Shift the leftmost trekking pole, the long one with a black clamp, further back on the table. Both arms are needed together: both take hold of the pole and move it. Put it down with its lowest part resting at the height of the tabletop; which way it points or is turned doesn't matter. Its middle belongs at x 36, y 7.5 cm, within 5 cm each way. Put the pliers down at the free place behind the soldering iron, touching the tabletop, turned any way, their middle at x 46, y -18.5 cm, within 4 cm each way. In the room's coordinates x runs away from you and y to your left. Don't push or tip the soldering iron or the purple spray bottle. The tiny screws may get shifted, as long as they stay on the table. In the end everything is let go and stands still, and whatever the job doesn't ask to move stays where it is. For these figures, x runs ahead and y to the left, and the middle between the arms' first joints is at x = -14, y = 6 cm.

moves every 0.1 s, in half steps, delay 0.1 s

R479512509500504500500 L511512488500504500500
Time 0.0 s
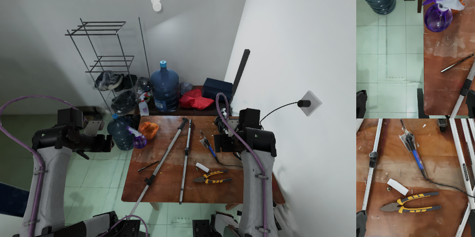C549 R548638332499587550600500502090 L412641335503589546600498498090

R459524521500506500500 L521524475500506500500
R429542534500512500494 L536540458500512500494
R416552545502522501494 L546542450504514502494
R407558556504530500492 L552550442504518502492
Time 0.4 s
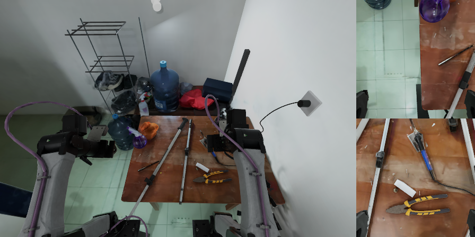C549 R539643335498587549600500504086 L416647329505590542600497494086

R405562564504536500495 L557556438504518502495
R404566571504540500493 L557562438504516502493
R406564572507542499495 L559562439504516502495
R404564571509544500493 L556564439504514500492
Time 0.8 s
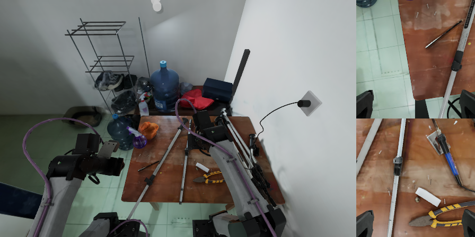C549 R520654344502588547600500496077 L426657317510591540598498481076

R405562569509542500495 L555566441504512500495
R403560570511540501494 L550574446503510499493
R402554571513540501500 L547578451503508499495
R405560564513538501493 L538578464503504499493
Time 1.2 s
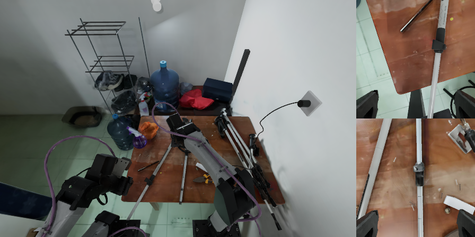C549 R502667353510589544598498483068 L437670305516591539594498466067

R411570558513536501495 L533580473503502499500
R427576546512532500494 L527572485505500498495
R438576539510530499500 L523566492506500497500
R453564531509526500500 L518554501508498498500
